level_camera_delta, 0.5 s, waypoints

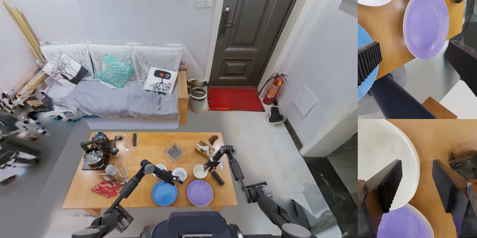R 262 1357 637, -19 98 0, 98 19 2, 37. L 17 1265 487, 65 75 -9, 74 -66 -12, 73. Camera 1423, 1 74 67, 100 -2 0

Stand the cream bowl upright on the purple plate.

R498508498500500500463 L500501499499500500502
